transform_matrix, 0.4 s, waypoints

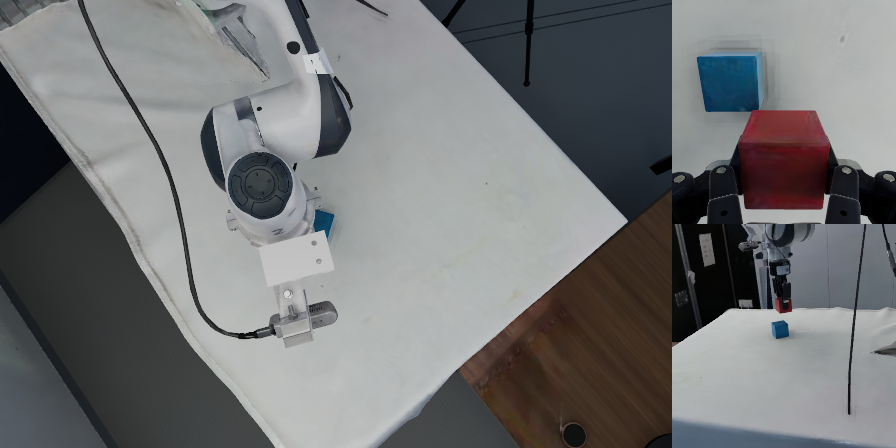R 562 -216 100, 0 0 -100, 58 -82 0, 51. Camera 724 -242 934, -15 12 -98, 63 78 0
matrix: 0.816 0.578 -0.002 0.562 0.578 -0.816 0.002 -0.216 0.000 -0.002 -1.000 0.100; gripper: 0.051

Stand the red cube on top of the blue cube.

matrix: 0.817 0.576 -0.003 0.563 0.576 -0.817 -0.002 -0.181 -0.004 0.000 -1.000 0.100; gripper: 0.010
